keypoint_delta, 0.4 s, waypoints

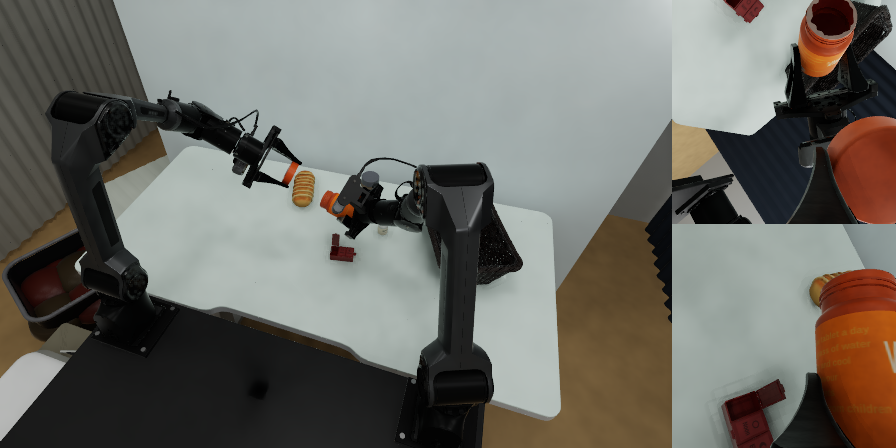R 34 702 733, -51 59 63, 49 -40 77, 54. L -100 575 720, 83 55 -8, 47 -60 65, 52. Camera 846, 0 72 70, 100 -1 0

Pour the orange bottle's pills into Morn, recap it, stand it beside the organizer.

R506529510558513527521547463 L500500500495506494504494506
